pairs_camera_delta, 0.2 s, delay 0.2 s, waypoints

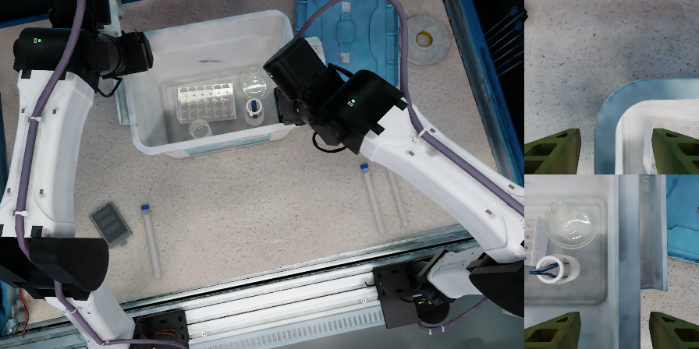R 69 -140 616, -10 -32 94, 98 -19 3, 41. L -252 -223 626, -9 -33 94, 98 -19 3, 44. Camera 761, 0 -15 -99

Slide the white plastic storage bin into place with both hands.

R: position x=+3 y=-2 z=+11 rotation rx=-0.4 ry=+0.1 rz=+0.0 grip=-41 | L: position x=-5 y=+2 z=+10 rotation rx=-0.9 ry=+0.4 rz=-0.3 grip=-44
